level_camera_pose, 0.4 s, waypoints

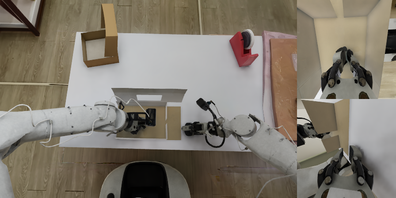R 162 861 110, -82 57 5, 57 82 -2, 18. L -25 865 127, 54 84 1, -1 1 -100, 0. Camera 881, 0 96 28, 100 0 0
R540715278418557505557582498018 L494716282554584501499501400000

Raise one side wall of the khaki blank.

R541717277418557505557582498019
